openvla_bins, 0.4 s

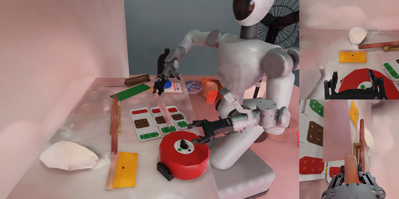R 41 -40 1098, -42 77 -48, -48 -63 -61, 28. L 160 124 645, -95 28 13, -4 -54 84, 70. Camera 646, -1 -86 -51

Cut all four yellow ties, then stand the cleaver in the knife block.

104 138 119 127 129 127 0 128 128 128 128 128 128 255
